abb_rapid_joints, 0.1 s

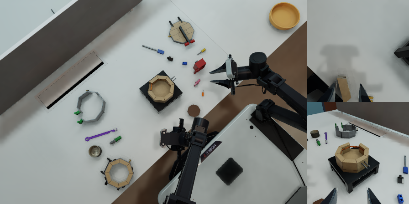R joints -4 49 33 -8 -50 -19, 280 -193 217, 64 72 -28, 74 -67 -1, 38. L joints -62 92 69 -67 -37 -106, 224 108 110, 48 29 -83, 65 -75 12, 29. Camera 204 200 1200, 17 -13 -98, -69 -73 -2
T_ROB_R: MoveAbsJ [-4.4,48.6,33.3,-8.1,-50.0,-19.5], vmax, fine, tool0;
T_ROB_R: g_MoveTo 37.6;
T_ROB_L: MoveAbsJ [-62.1,92.4,68.6,-67.0,-36.9,-105.5], vmax, fine, tool0;
T_ROB_L: g_MoveTo 28.9;

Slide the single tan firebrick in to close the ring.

T_ROB_R: MoveAbsJ [-4.0,48.8,33.7,-6.9,-53.9,-19.6], vmax, fine, tool0;
T_ROB_R: g_MoveTo 37.9;
T_ROB_L: MoveAbsJ [-63.7,100.3,74.3,-74.0,-33.9,-117.8], vmax, fine, tool0;
T_ROB_L: g_MoveTo 29.9;
